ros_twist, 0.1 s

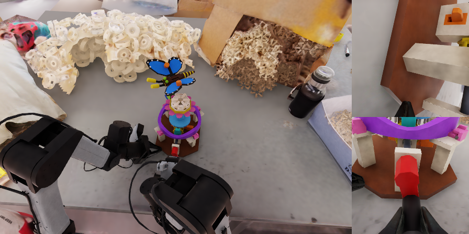R 290 -50 33, 96 -7 -29, -4 -99 11, 16. L 350 21 19, 42 -74 -53, 18 -50 85, 0. Camera -48 -95 761, 60 7 -80, 12 -99 0

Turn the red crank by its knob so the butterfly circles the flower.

right_twist: {linear: {x: -0.001, y: -0.031, z: 0.011}, angular: {x: -0.13, y: 0.12, z: -0.01}}
right_gripper: {position: 0.001}
left_twist: {linear: {x: 0.000, y: 0.000, z: 0.000}, angular: {x: 0.00, y: 0.00, z: 0.00}}
left_gripper: {position: 0.000}
